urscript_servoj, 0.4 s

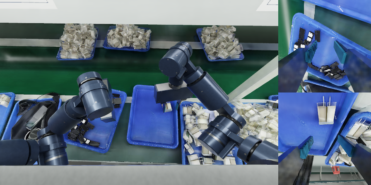R joints 140 -117 52 63 28 -127 -133, 393 -147 89, -26 -4 -96, 17 -99 0, 59. L joints -104 -109 156 -107 3 126 13, 396 134 95, 14 -1 -99, -97 -20 -14, 38. Torso joints 548. Base. Head 0 62. Camera 154 2 695, 48 0 -88, 0 -100 -1
servoj([2.4390, -2.0386, 0.9137, 1.1030, 0.4828, -2.2174, -2.3213]) # right
rq_move(91) # right
servoj([-1.8133, -1.9068, 2.7268, -1.8679, 0.0449, 2.2074, 0.2185]) # left
rq_move(149) # left
set_torso([0.548])
set_base([0.000, 0.000, 0.0000])
set_head([-0.0002, 1.0807])

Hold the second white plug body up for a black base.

rq_move(94) # right
rq_move(153) # left
set_base([0.021, -0.001, 0.0000])
set_head([-0.0001, 1.0784])
